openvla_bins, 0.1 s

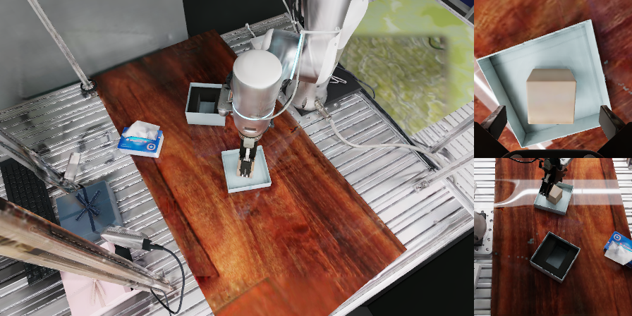R 33 10 918, -2 45 89, 14 -89 44, 95. Camera 893, 3 -46 -89

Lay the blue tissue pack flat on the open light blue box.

128 128 128 128 128 128 254
